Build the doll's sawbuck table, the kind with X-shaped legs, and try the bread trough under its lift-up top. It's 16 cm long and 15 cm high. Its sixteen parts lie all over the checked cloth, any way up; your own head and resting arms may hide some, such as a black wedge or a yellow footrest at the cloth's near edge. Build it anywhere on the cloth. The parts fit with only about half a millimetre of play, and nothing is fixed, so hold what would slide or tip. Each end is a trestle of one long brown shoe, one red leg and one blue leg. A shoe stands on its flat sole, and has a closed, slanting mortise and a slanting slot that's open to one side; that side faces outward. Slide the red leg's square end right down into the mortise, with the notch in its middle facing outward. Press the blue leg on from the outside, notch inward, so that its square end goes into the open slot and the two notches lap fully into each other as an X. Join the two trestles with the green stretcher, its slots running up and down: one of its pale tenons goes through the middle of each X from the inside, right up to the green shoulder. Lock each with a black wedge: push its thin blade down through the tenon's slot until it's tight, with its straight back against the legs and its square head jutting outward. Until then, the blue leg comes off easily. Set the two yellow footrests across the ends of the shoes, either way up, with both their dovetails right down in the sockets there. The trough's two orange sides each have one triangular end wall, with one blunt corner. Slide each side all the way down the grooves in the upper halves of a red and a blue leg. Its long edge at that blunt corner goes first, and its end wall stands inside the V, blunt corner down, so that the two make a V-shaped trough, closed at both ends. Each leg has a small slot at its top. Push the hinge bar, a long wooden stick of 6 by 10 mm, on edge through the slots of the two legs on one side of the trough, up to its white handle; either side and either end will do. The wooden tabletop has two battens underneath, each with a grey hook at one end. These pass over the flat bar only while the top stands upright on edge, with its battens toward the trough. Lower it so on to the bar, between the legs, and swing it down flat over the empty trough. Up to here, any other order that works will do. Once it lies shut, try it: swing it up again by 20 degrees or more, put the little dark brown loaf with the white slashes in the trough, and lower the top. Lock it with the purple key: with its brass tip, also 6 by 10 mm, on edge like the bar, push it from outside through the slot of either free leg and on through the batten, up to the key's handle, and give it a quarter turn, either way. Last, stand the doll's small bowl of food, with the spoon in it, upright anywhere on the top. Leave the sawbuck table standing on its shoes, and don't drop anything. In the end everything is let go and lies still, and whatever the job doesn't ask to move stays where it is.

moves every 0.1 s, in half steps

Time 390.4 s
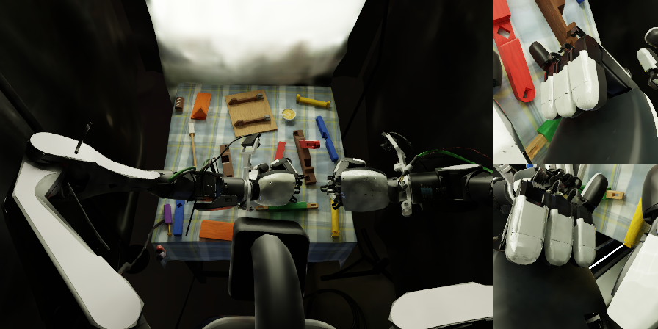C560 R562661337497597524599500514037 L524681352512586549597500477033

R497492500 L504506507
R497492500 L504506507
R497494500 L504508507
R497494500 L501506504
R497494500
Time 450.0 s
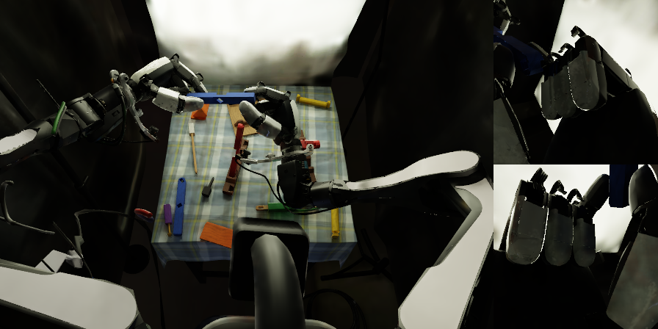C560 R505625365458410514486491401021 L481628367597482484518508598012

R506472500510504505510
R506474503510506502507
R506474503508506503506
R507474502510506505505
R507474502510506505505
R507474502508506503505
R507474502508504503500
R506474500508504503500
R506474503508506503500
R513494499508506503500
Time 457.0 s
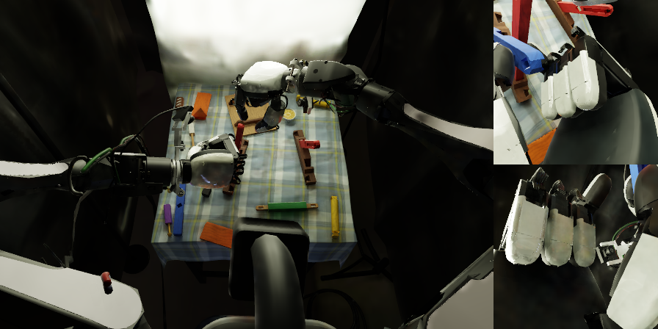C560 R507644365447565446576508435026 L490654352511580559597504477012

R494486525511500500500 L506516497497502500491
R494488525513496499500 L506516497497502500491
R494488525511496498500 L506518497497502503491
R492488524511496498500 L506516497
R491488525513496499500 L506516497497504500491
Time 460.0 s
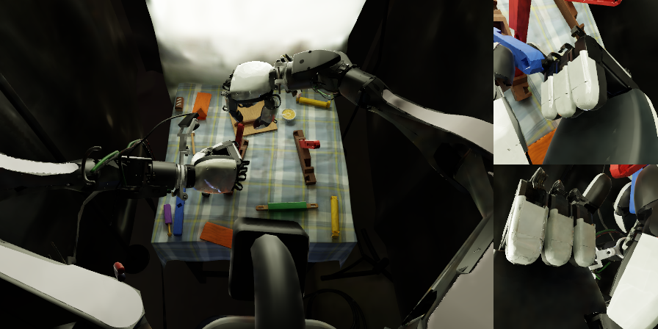C560 R505649369471579445592507461026 L491660351511582556597504475012

R485498522510492499500
R488498522510496499500
R488500522510496499500
R488500519510496499500
R488502519510496499500
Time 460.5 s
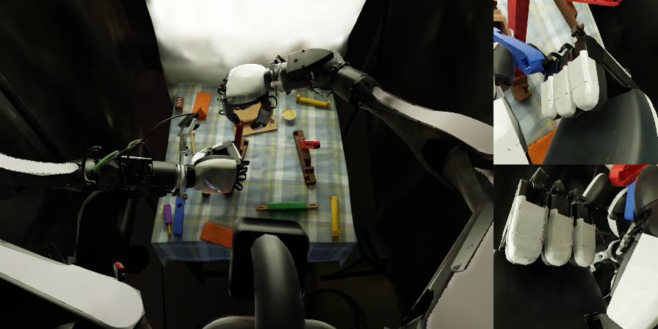C560 R503651369478581445596506471026 L491660351511582556597504475012

R491500517508498500500
R492498515506502500500
R495496515504504499500
R497496514507504499500
R498496516507504499500
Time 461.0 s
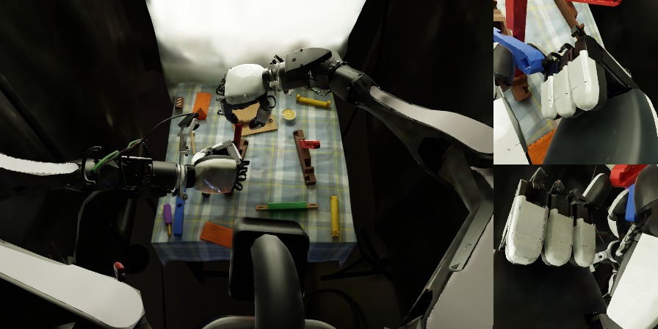C560 R502652370479581445596507473026 L491660351511582556597504475012

R499496517507504499500
R499496517507504499500
R498496516507504499500
R499496517507504499500
R499496517507504499500
R499496517507504499500
R499496517507504499500
R498496516507504499500
R497496514507504499500
R497494511
R494490508
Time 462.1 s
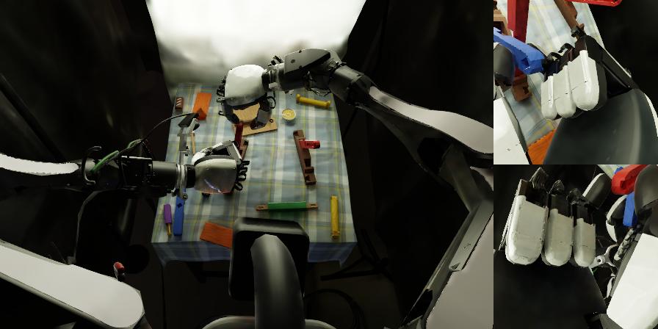C560 R503653370480582447596505473026 L491660351511582556597504475012

R494490508
R494490508
R494488508
R494488508
R494488508
R494488508
R494488508
R497492506
R498494504
R500496503
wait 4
R493510490499498499505
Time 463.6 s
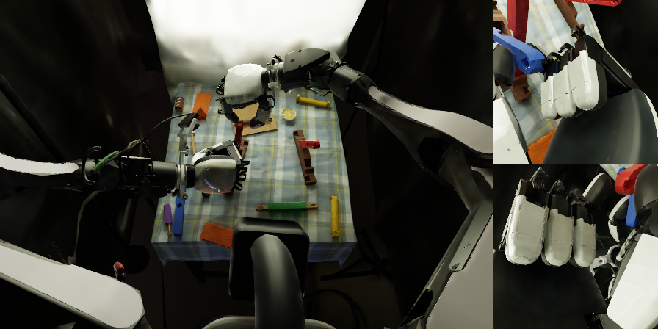C560 R503652371480583448596506472026 L491660351511582556597504475012

R489520480497496497505
R488524476496496496505
R491524476496496496505
R494520481497496497505
R495518486
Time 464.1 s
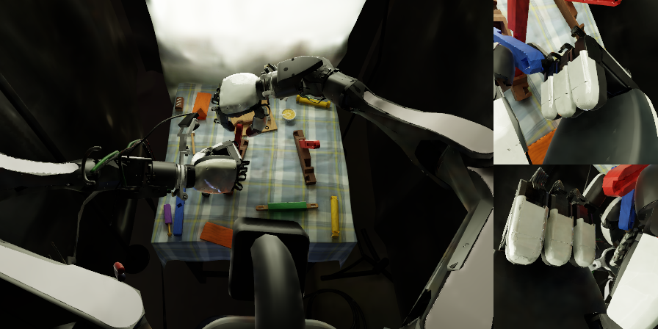C560 R500656367483582446597503474027 L491660351511582556597504475012

R495516489497498497500
R496514490
R495512491
R496514490
R496512490499498499500
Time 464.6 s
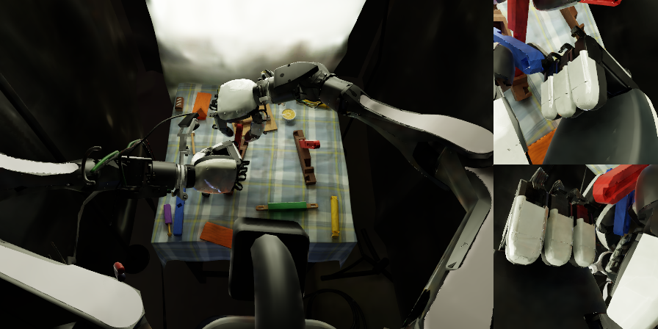C560 R500659365484582445597502475028 L491660351511582556597504475012

R499508493
R500504497
hold
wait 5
R500500500500500500471
R500500500500500500471
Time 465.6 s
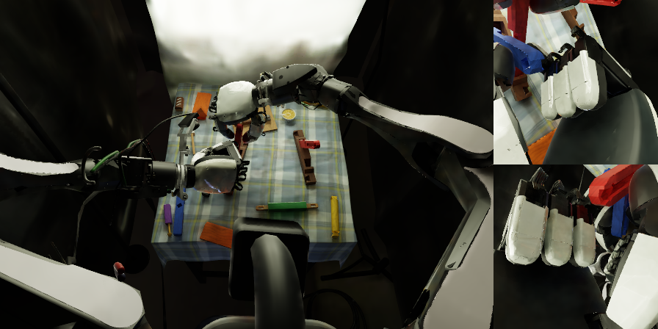C560 R499659364485582445597502475016 L491660351511582556597504475012

R500500500500500500483
R500500500500500500490
R500500500500500500490
R500500500500500500490
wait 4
L496502504499498496491
L490502507500496489491
L491502505500496492491
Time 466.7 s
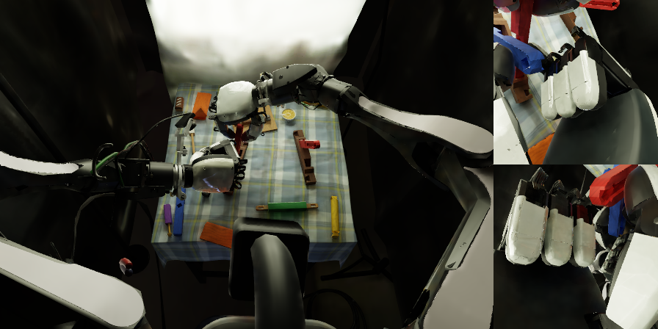C560 R499659364485582444597502475013 L490660352514581557597500476012

L496504501
hold
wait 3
L507498499499500499491
L514496498
L514496498500502497491
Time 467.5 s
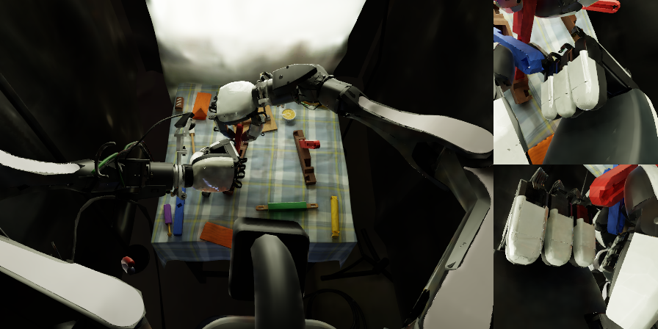C560 R499659364485582444597502475013 L491660353514581556597499477012

L513498496
L514500495
L516500493
L517500492
L514500492
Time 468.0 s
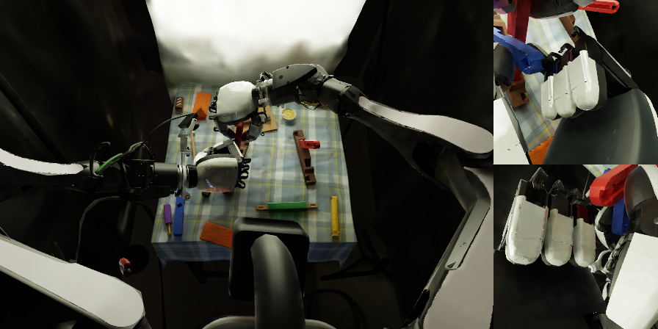C560 R499659364485582445597502475013 L493660353514581557597499477012

L510498493
L510498493
L510498493
L510498493
L510498493
L510498493
L510498493
L509498492
L509498492
L507498493
L507498493
L507498493
L506498492
L502498490
L502498487
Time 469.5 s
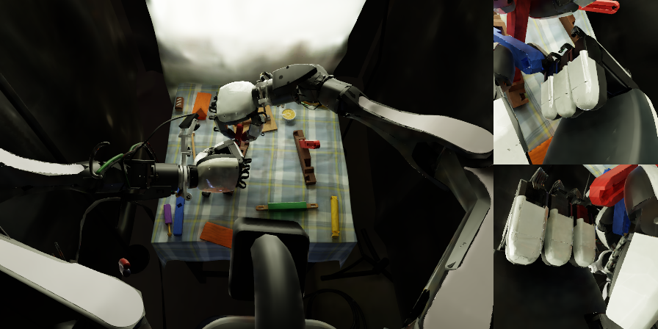C560 R499659364485582445597501475013 L493660352514581557597499478012

L502498487
L502498490
L503498494
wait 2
L496500501
L496500501
L497500503
L500502506
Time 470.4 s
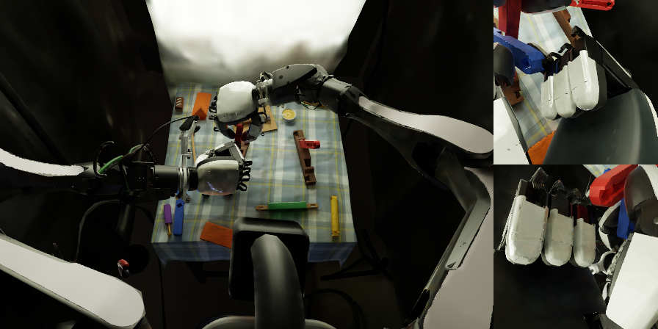C560 R499659364485582444597501475013 L494660351516581556597498476012

L501502504
L503504503
L504504502
L501504501
hold
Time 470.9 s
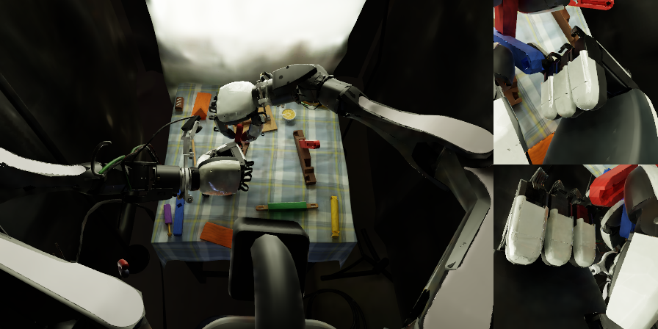C560 R499659364485582444597501475013 L495660351516581556597497476012

hold
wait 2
L504500499
L509500495
L509500495
L509500495
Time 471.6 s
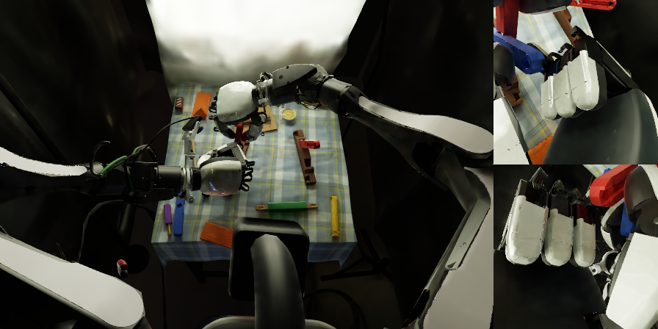C560 R499659364485582444597501475013 L495661351515581556597499476012

L510500496
L511500495497500500491
L513498496
L510498496
L509500495
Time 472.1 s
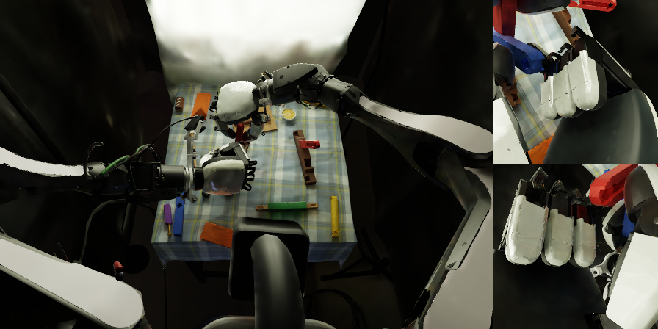C560 R500659364485582445597501475013 L496661351514582556597499477012

L506500495
L506500495
L506500495
L506500495
L507500496
L506500495
L506500495
L504500496
L506500495
L506500495
L506500495
L503500497499502496491
L501502499497504494491
L504500499497504494491
